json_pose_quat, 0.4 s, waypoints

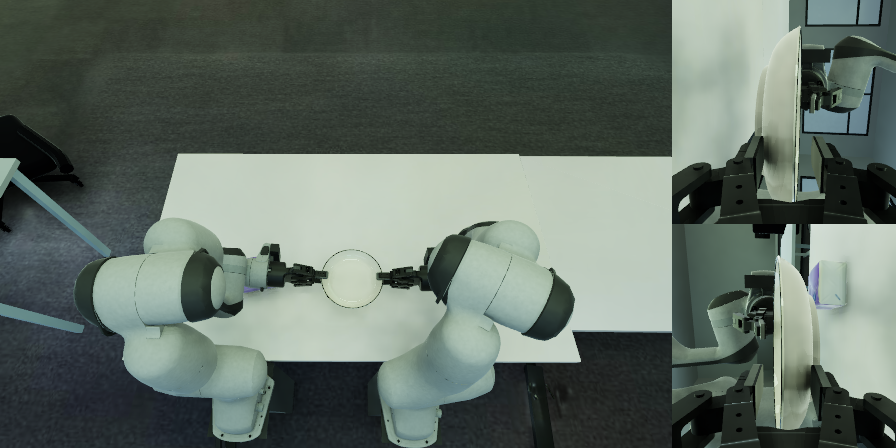R 278 -160 165, -1 100 -9, 0 -9 -100, 34. L 278 19 164, -1 -100 -9, 1 -9 100, 34. Camera -88 -39 1172, 48 2 -88, 3 -100 0
{"right": {"position": [0.278, -0.160, 0.165], "rotation": [0.675, -0.738, -0.004, 0.001], "gripper": 0.034}, "left": {"position": [0.278, 0.019, 0.164], "rotation": [0.674, 0.739, -0.001, -0.005], "gripper": 0.034}}

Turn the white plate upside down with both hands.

{"right": {"position": [0.276, -0.162, 0.181], "rotation": [0.708, -0.706, -0.001, 0.002]}, "left": {"position": [0.277, 0.019, 0.181], "rotation": [0.707, 0.708, 0.002, 0.000]}}
